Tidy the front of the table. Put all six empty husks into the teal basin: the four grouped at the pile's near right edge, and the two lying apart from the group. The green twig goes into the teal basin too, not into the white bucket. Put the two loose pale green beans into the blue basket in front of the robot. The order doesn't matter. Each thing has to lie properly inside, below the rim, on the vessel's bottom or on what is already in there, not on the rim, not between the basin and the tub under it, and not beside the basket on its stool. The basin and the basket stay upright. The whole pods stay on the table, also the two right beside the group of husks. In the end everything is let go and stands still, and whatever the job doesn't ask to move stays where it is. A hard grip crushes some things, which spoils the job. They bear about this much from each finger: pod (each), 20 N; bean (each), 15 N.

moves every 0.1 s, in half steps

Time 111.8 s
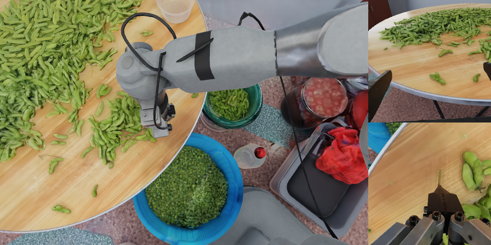C577 R487687289506600493401505484001e563573294 L422654195450529582585498552100e531663085

R499478501
R500498494
hold
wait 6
R516494515497504500500
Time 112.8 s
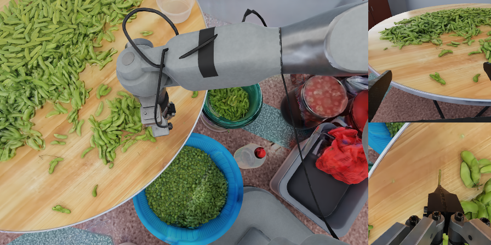C577 R487684290505600492401504483001e566572295 L422654195450529582585498552100e531663085

R534490528496510502500
R561488549494518503500
R575488557493522502500
R588490569490528502500
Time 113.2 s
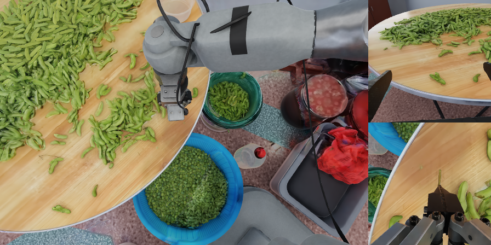C577 R499682299502599488400502495001e579572299 L422654195450529582585498552100e531663085

R597492574490530502500
R603498580493532502500
R601504576493534502500
R600516574494536500500
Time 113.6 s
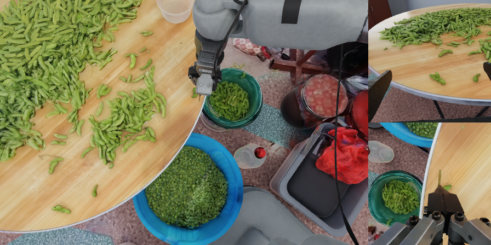C577 R519681314497598483402500518001e599574302 L422654195450529582585498552100e531663085

R601524576494536500500
R597538574496536499500
R594546577499538499500
R589564572501538499500e566546498
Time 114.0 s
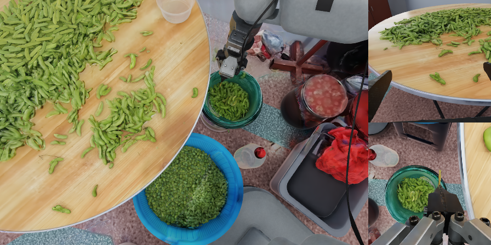C577 R537689328493598482409501542001e614579302 L422654195450529582585498552100e531663085

R586576569503538500500e561550498
R577590558506536500500
R572598554507534498500
R566610543507528498500
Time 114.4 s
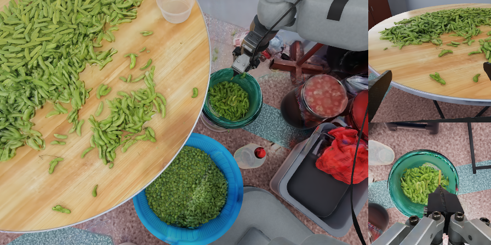C577 R549704338489599487420499560001e623587302 L422654195450529582585498552100e531663085

R562616542510528498500
R556622534511524497500e514556502
R552624529511522497500e509562502
R541624523514520499500
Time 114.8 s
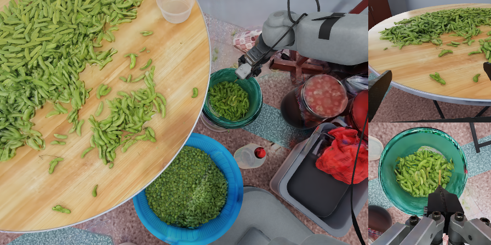C577 R559730346488599499433492574001e624598303 L422654195450529582585498552100e531663085

R538626521515518498500
R535628515514514496500
R532630513513514498500
R532630513515512498500e474580498
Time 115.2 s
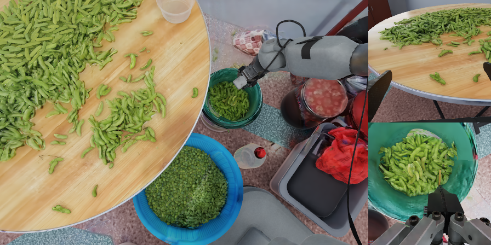C577 R563755350488599512440483578001e618610304 L422654195450529582585498552100e531663085

R530630511517512496500e474590493
R525630509515510498500
R522630509517508499500
R526630510520508496500
